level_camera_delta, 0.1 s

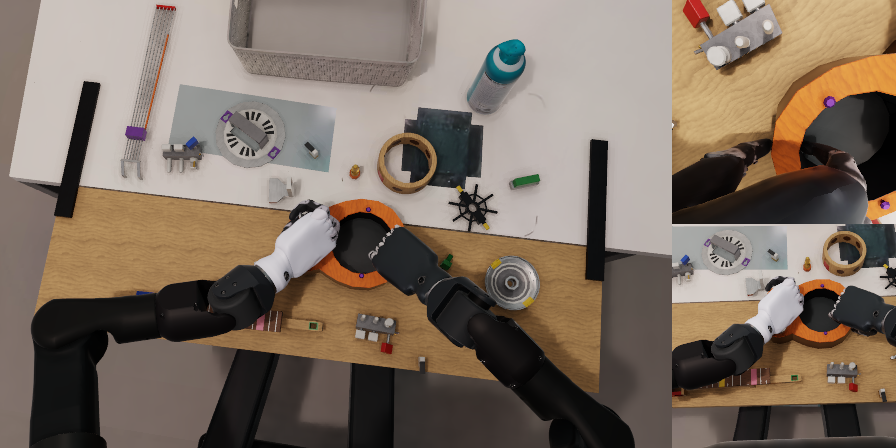R 98 997 129, -1 100 1, -79 -1 61, 23, tips -16 95 167, -16 143 177, -33 104 137, -39 104 115, -53 104 115. L -44 975 206, -14 87 48, 97 2 24, 38, tips 42 104 149, 42 167 146, 50 116 106, 63 116 91, 86 113 82. Camera 1038, 0 98 20, 100 0 0

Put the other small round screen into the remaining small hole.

R500500500500500500477t500500500i500499500 L511479489500503497508t500499500i500501500l500500500
